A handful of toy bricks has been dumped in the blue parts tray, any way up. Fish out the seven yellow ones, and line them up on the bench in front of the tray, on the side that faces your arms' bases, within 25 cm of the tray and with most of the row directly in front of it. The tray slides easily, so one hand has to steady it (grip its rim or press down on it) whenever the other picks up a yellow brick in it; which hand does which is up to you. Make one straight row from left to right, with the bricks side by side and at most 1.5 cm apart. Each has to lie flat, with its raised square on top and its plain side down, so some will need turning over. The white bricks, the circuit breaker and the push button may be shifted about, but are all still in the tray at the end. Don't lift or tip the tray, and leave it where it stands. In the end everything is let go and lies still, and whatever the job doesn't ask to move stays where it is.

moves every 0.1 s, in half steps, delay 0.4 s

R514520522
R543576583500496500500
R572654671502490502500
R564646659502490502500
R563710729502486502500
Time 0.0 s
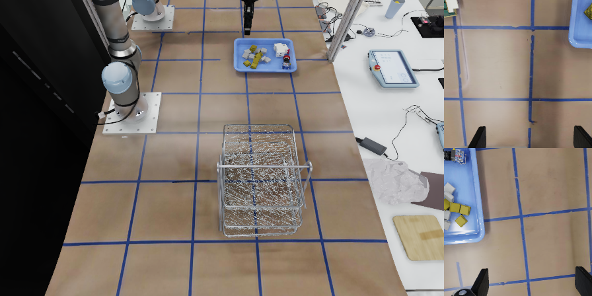C561 R525659469502600499490499400087 L498665598490599500501500400087

R540666681502490502500
R525712734502488502500
R510664680500490502500
R493688704500490502500
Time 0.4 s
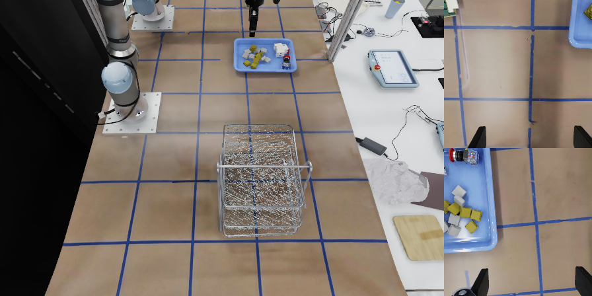C561 R531672483502600499493499400087 L498665598490599500501500400087

R488642650500492502500
R482628634500492502500
R483588590
R489556558
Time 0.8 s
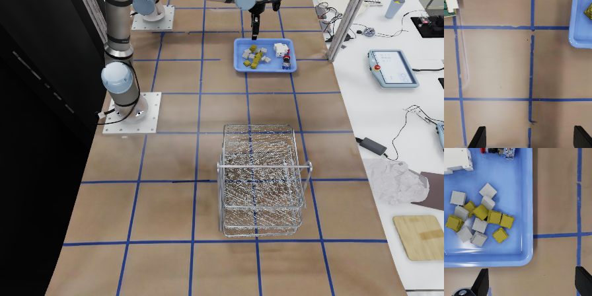C561 R536692505501600500497500400087 L498665598490599500501500400087

R492532532
R496516516
R498508508
R498506506
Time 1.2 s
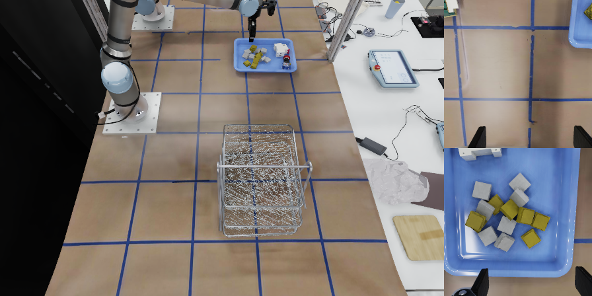C561 R534710524500600500501500400087 L498665598490599500501500400087

R498504504
hold
hold
hold
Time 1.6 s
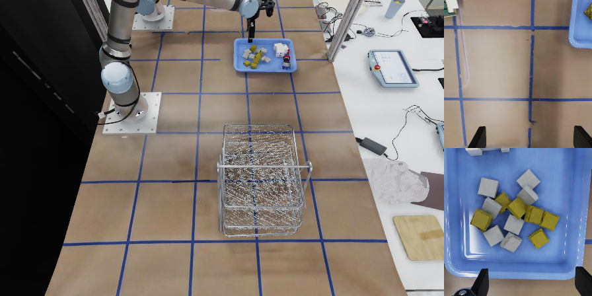C561 R534712527500600500501500400087 L498665598490599500501500400087

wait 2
L510502498
L542510491498500498500
L588522481494500496500
L644540466490500494500
L695564451486500494500
L741592437482500492500
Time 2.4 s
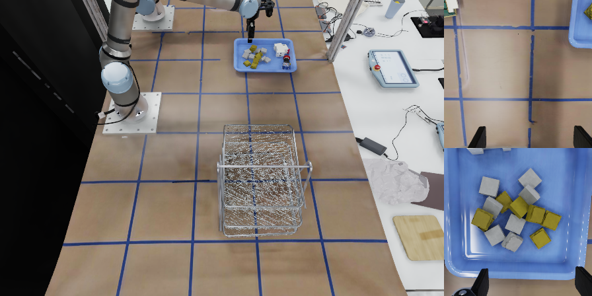C561 R533713528500600500501500400087 L499665598490599500501500400087

L697580447486500494500
L717606437484500492500
L731636425482500492500
L685614438486500494500
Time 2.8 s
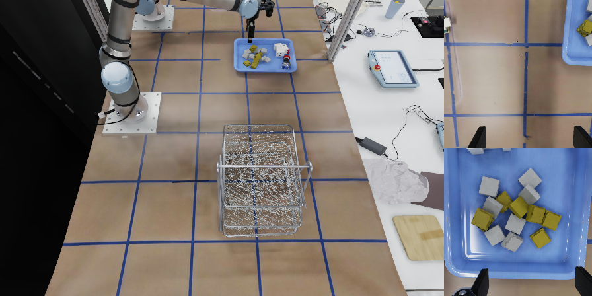C561 R533713528500600500501500400087 L513669595491600497501497400087

L701644425484502494500
L703670415482502492500
L661640432486502494500
L663664424484502494500
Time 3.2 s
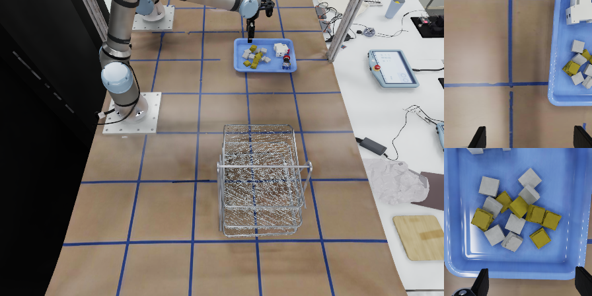C561 R533713527500600500501500400087 L540682587494599490501490401087

L653674422484502494500
L645682420484502494500
L625672424486500496500
L593638441488500496500
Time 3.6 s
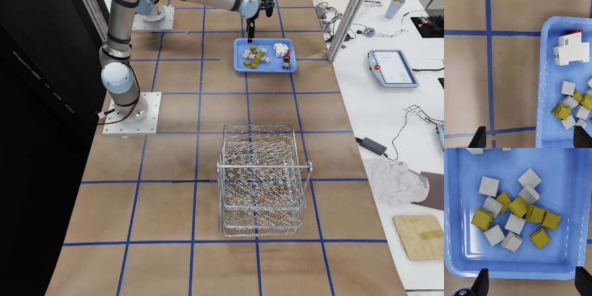C561 R533713527500600500501500400087 L563699578497598483500483401087

L559594459492500498500
L534556476
L518528488
L510514494
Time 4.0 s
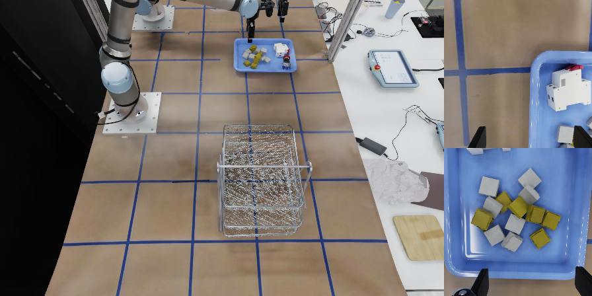C561 R533713527500600500501500400087 L580720569499597477499477403087

L506506496
L504502498
hold
hold
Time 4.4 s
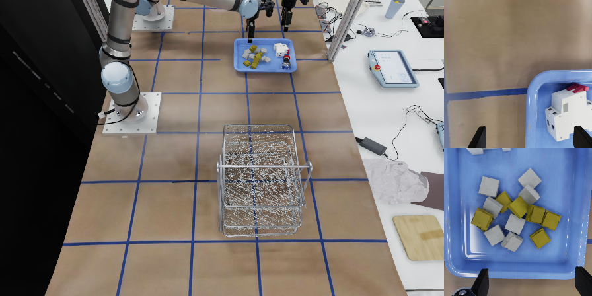C561 R533713527500600500501500400087 L586729566499597474499474403087

hold
hold
hold
hold
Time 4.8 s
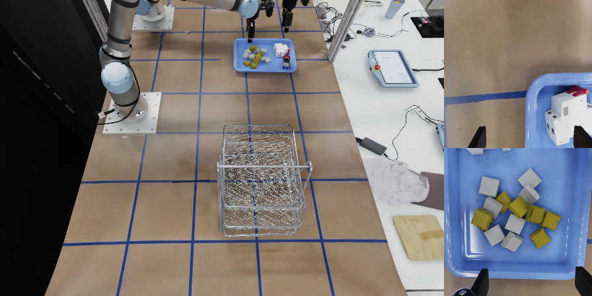C561 R533713527500600500501500400087 L587729565499597474499474403087

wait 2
R504506508500506500460 L498506496500500500460
R510512518500512500460 L498514492500500500460
R514518526500518500460 L498524488500500500460
R516526534500520500490 L500530484
R516528536500522502471 L500538484500500500463
R517528538500522502486 L500542484500500500479
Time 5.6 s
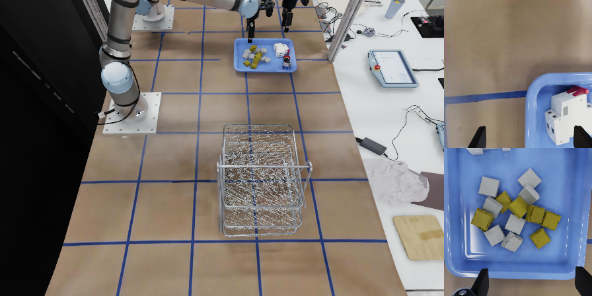C561 R534713528500600500501500400087 L586729565499597474499474403087

R517528538500524502500 L500544484500500500490
R517530538500524502500 L500548484500500500490
R517530540500524502500 L500550484
R517530538500522500500 L500552486
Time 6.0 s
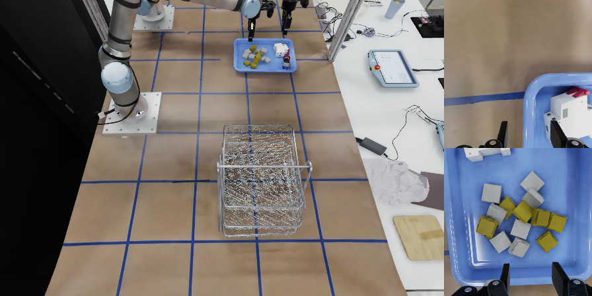C561 R536715531500600500493500400047 L586732564499597474499474403047

R512524530500518500500 L500542488
R510522528500516500500 L500540490
R510522526500516500500 L498538490
R510520526500514502500 L498538490
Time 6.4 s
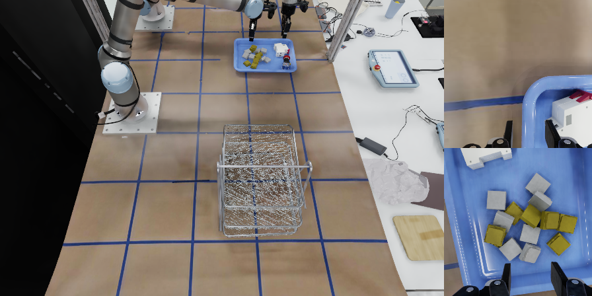C561 R538718535500600500483500401045 L586737562500597474498474403037

R510520526500514502500 L498530492
R510520524500514502500 L500524494
R508518522500512502500 L500518496
R506518520500512500500 L500514498
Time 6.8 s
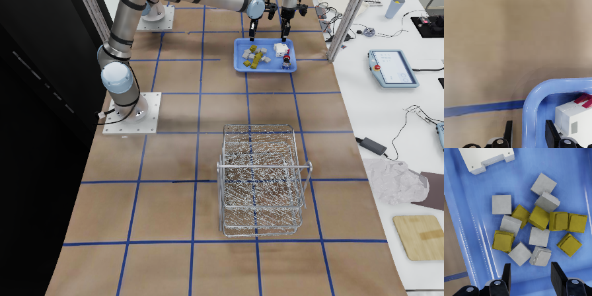C561 R539721539500600500476500403045 L586741561500597474498474403037

R506516518500510500500 L500512498
R504514518500510500500 L500510498
R506514516500510500500 L500508500
R504512516500508502500 L500506500
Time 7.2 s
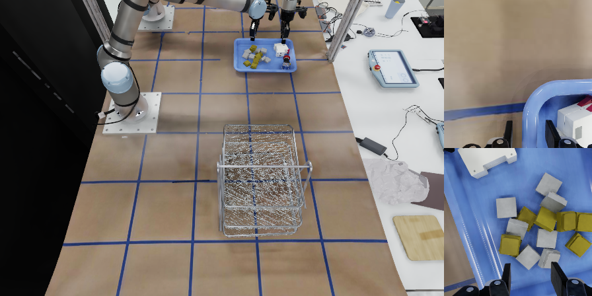C561 R541722541500600500471500404045 L586743560500597474498474403037

R504512514500508502500
R504512512500506502500
R502510510
R502510510500504500500 L500498500500500500463
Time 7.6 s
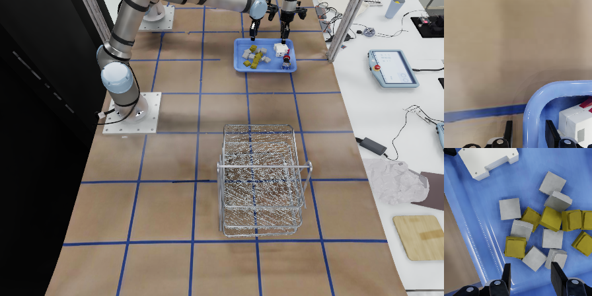C561 R542724543500600501466500406045 L586744560500597474499474403037

R502510510500504500500 L500498500500500500463
R502510510 L500498500500500500463
R502508508500504500500
R502508508 L500498500500500500476
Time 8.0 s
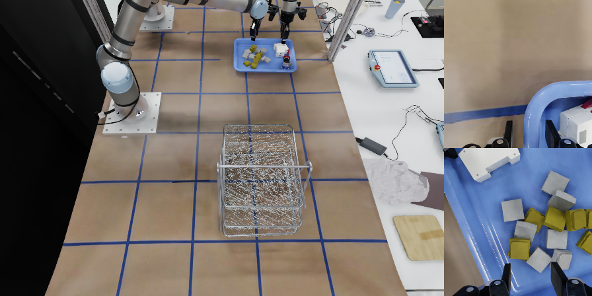C561 R543725545499600501463500407045 L586745560499597474499474403037

R502508508500504502500 L500498500500500500484
R502508508500504502500 L500498500500500500484
R500508508500506502500 L500498500500500500484
R500510508
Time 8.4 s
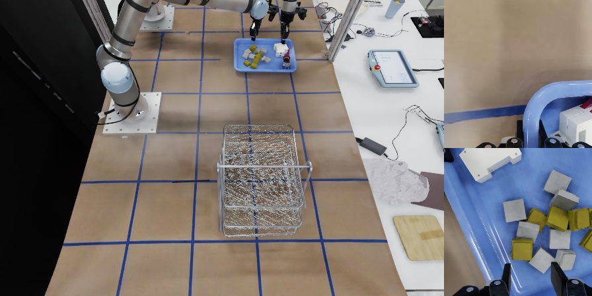C561 R543725546500600501462501408045 L586745560499597474499474403016

R500510508
R500510508498504500500
R500508508 L500500500
R500506506
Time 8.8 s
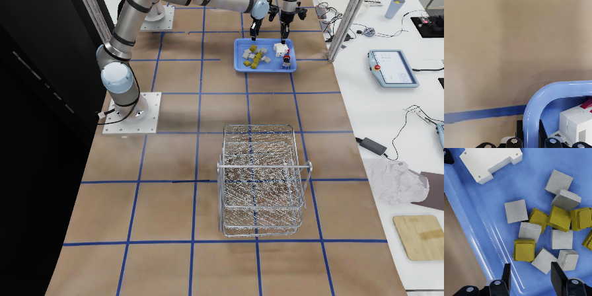C561 R543726546499600501460501408045 L586745560499597474499474403016

R500506504
R498506502
R498504502
R498504502
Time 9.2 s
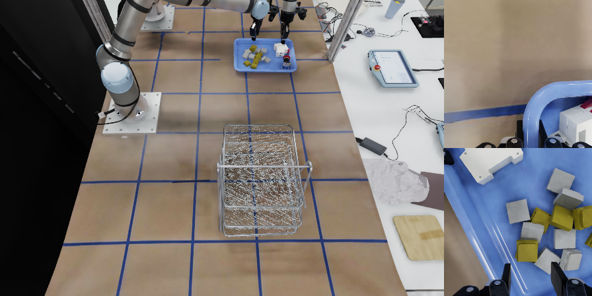C561 R544726547500600501458500409045 L586745560499597474499474403016

hold
hold
hold
hold
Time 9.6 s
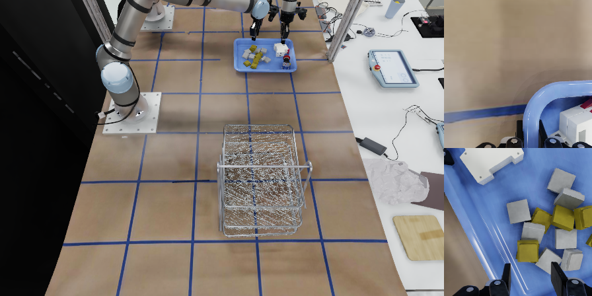C561 R544727547500600500458500409045 L586745560499597474499474403016

hold
R500510498
R500522498
R500534498
R500544496502500500500
R500548496
R500550496
R500548496
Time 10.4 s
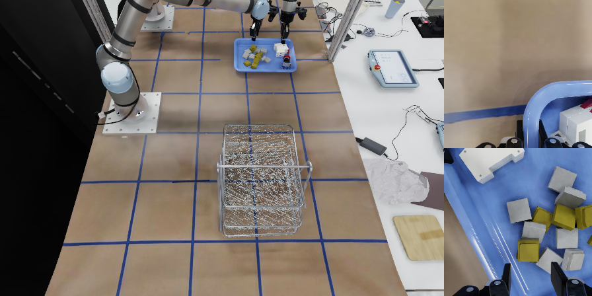C561 R544728548499600500458500409045 L586745560500597474499474403016

R500548496
R500544498
R500542498
R500538498
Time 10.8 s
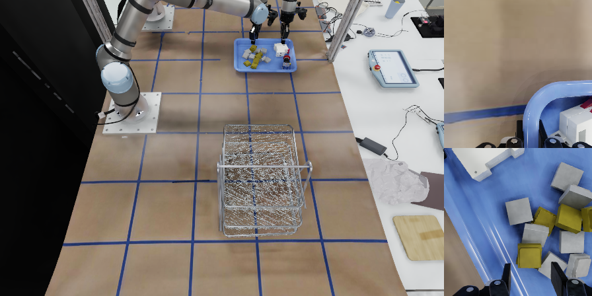C561 R543733548500600501458500409045 L586745560500597474499474403016

R500536498
R500528498
R500522498
R500514498
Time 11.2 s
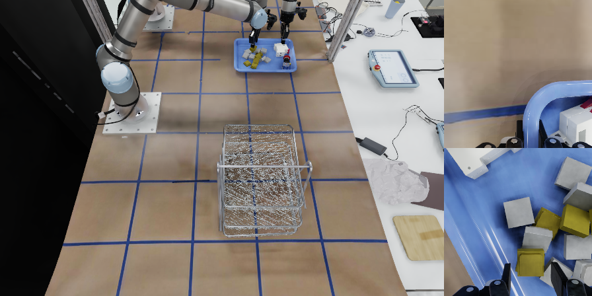C561 R543739548500600501458501409045 L586745560500597474499474403016

R500510498
R500508498500502500472
R500506498500502500472
R500504498500502500472
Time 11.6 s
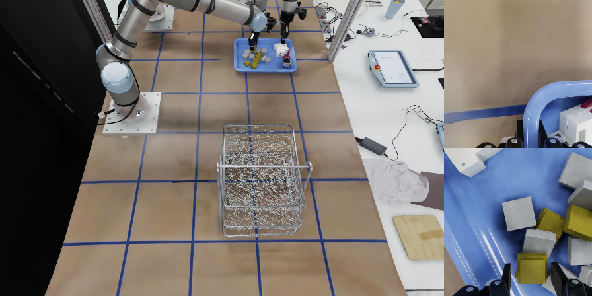C561 R543742548500600501458501409045 L586745560499597474499474403016

hold
R500502498500500500485
R500500498500500500487
R500490498500498500487
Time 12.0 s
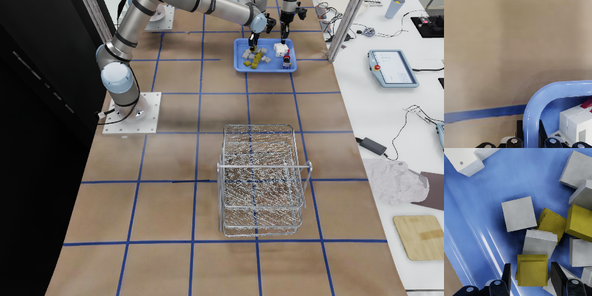C561 R543743548500600501458501409038 L586745560499597474499474403016

R500480498500498500487
R500470498500492500490
R500460500500486500490
R502452502502474500490
R502450502502464500490
R502448502502454500490
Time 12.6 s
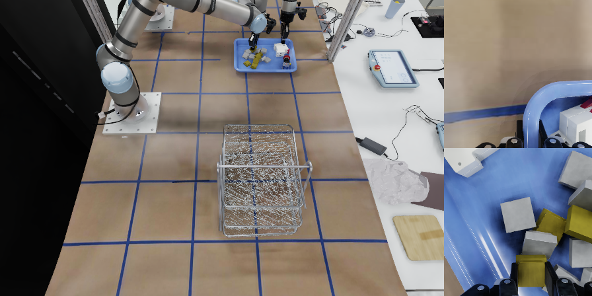C561 R543743547499600501458500409030 L586745560499597474499474403016

R502448502500448498490
R502458502500460498490
R502468502500472498490
R502478502500484498490
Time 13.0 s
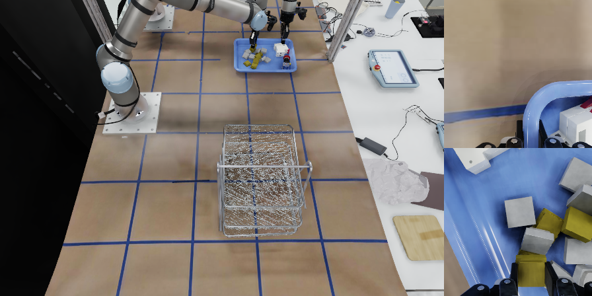C561 R543740547499600501464500407030 L586745560499597474499474403016

R502484504500492498490
R502486504
R502488504
R502490504
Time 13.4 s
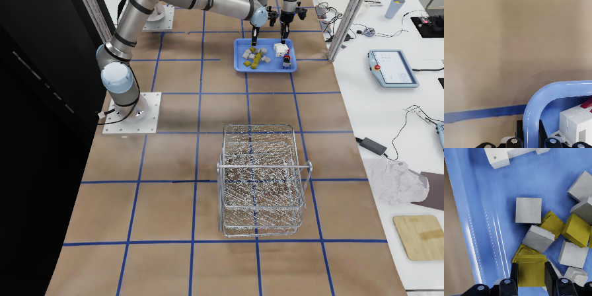C561 R543735547499600501483501402030 L586745560499597474499474403016

R500492504
R500496502
hold
hold
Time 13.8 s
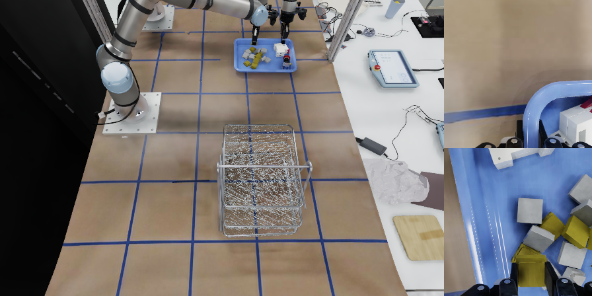C561 R543734547499600501485501401030 L586745560499597474499474403016

hold
hold
R496504500500498500490
R488504504500490500490
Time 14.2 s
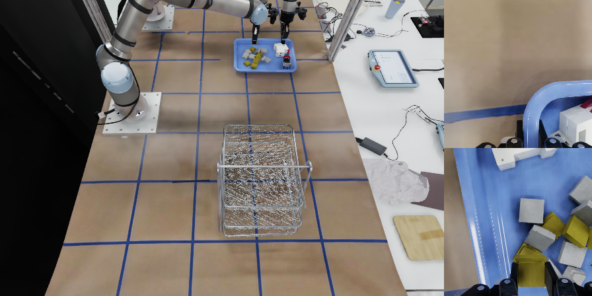C561 R543733547500600501485501401030 L586745560499597474499474403016

R472504512500478500490
R454506521500462502490
R436506527500446502490
R418508533498432502490
R404510537498420500490
R391510539498410500490
R381512540498402500490
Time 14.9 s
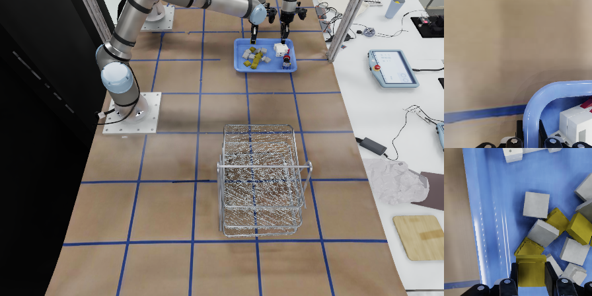C561 R541733549499600501493501400030 L586745560499597474499474403016

R372512538498396500490
R366514536498394502490
R366514532498392502490
R366514528498394502490
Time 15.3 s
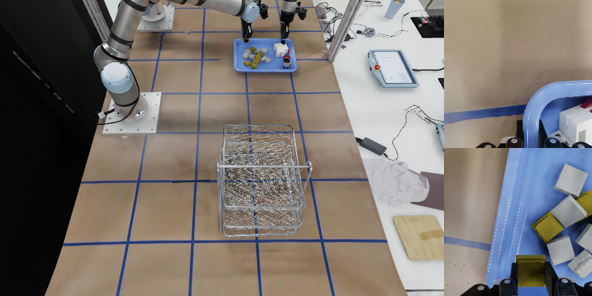C561 R530734553499600500525500403030 L586745560499597474499474403016

R372512522498398502490
R380512518498406502490
R392510513498414502490
R406510509498426502490
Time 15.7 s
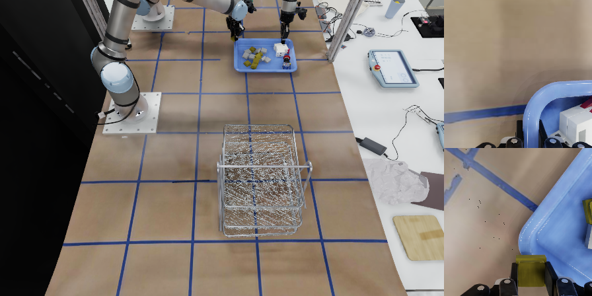C561 R514736557499600499564500423030 L586745560499597474499474403016

R424508507498440500490
R444506503498456500490
R464504502500472500490
R478504500500482500490
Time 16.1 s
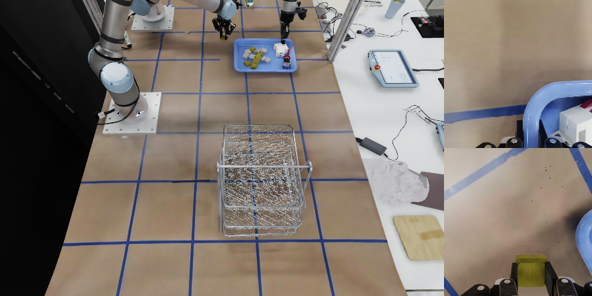C561 R500737560499600497589500454030 L586745560499597474499474403016

R488502500500490500490
R494502500
hold
hold
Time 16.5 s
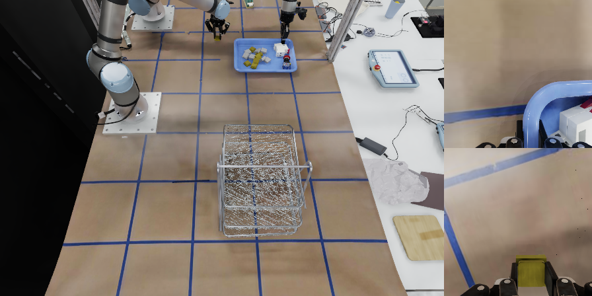C561 R492738561499600497596500473030 L586745560499597474499474403016

hold
hold
R500512500500486500490
R500522500498472502490
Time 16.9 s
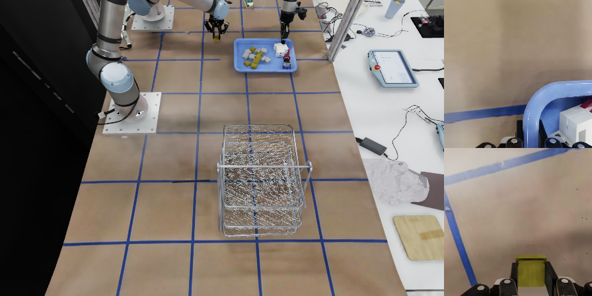C561 R491738561499600497597500476030 L586745560499597474499474403016

R500532500498460502490
R500542498498454502490
R500546498498462502490
R500546498498472500490
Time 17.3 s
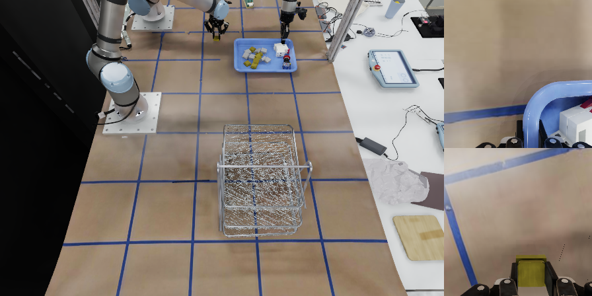C561 R491738561500600497598500478030 L586745560499597474499474403016

R500538498498482500490
R498530500498490500490
R498524500
R498518500
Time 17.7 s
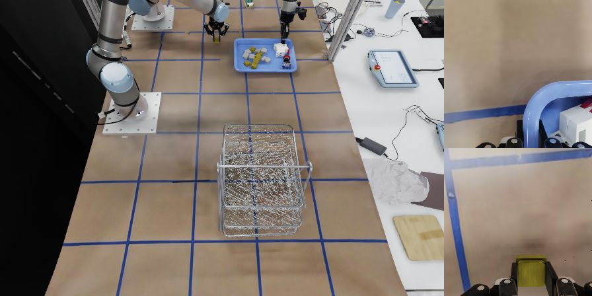C561 R491742561500600496600500495030 L586745560499597474499474403016

R500514500
R500510498500500502514
R500508498500500502511
R500506498500500502511
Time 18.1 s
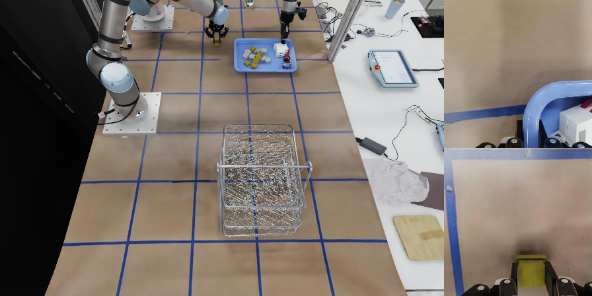C561 R491745561500600496600500501030 L586745560499597474499474403016

R500506498500500500511
R500494498500500500506
R500480498
R500478500
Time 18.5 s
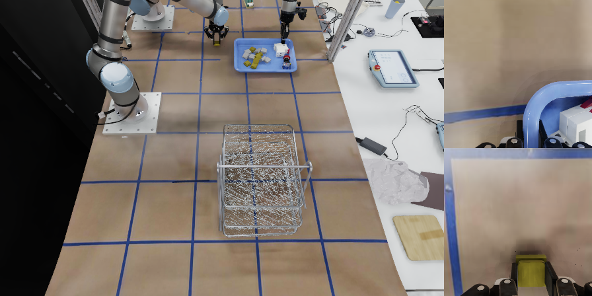C561 R491746561500600495600500501033 L586745560499597474499474403016

R500468500500484502500
R502458502502468502500
R504464502502468502500
R504460502504458502500
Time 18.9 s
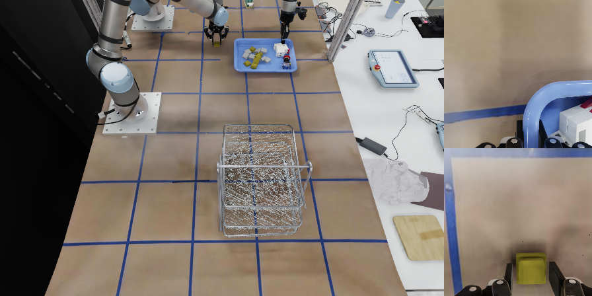C561 R491746561500600495600500501041 L586745560499597474499474403016

R502456502504452504500
R502464502504460502500
R502470502502470502500
R502480502502482500500
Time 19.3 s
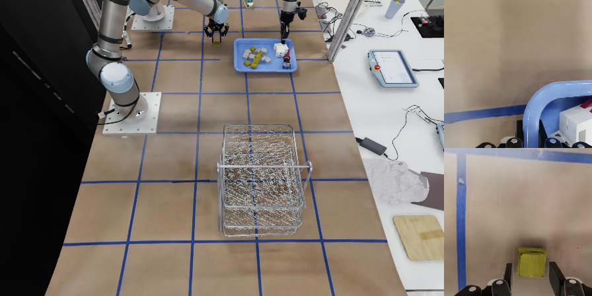C561 R491743560499600495599501511042 L586745560499597474499474403016

R502486502502492500500
R502490502
R502492502
R502492502
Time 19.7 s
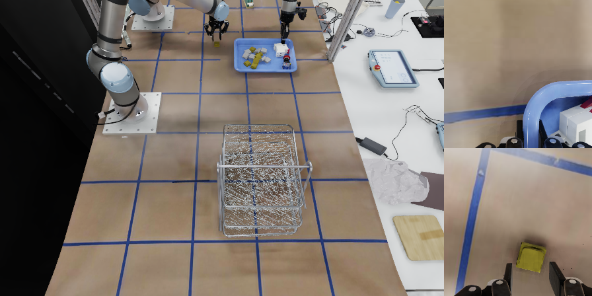C561 R491739560498600496596503527042 L586745560499597474499474403016

R502494502
hold
hold
hold
